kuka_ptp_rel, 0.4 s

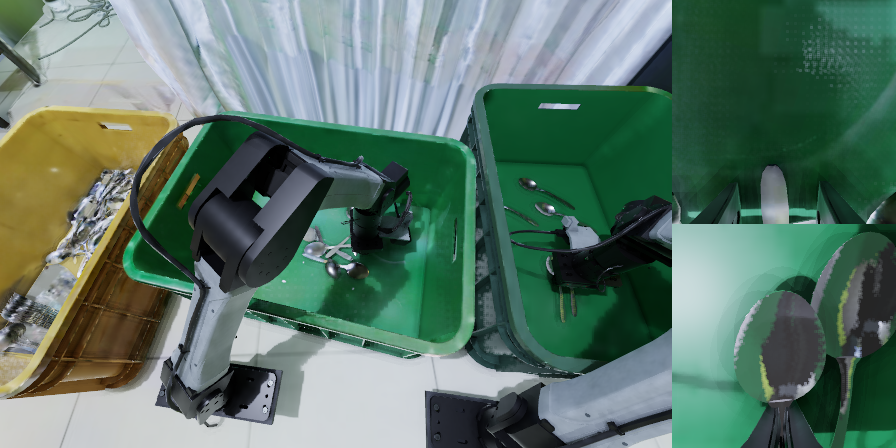R joints -35 121 65 -33 0 -34, 285 -433 36, 2 -2 -100, -2 -100 2, 5. L joints -35 133 84 -42 -1 46, 332 -2 30, 0 1 -100, -99 -16 0, 37. Camera 56 -3 653, 46 11 -88, 12 -99 -6

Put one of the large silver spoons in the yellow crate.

R: PTP_REL {A1 0.04, A2 0.00, A3 0.01, A4 -0.05, A5 0.07, A6 0.04}
R: GRIP(16.7)
L: PTP_REL {A1 0.01, A2 -0.29, A3 0.08, A4 -0.35, A5 -0.02, A6 0.00}
L: GRIP(0.0)
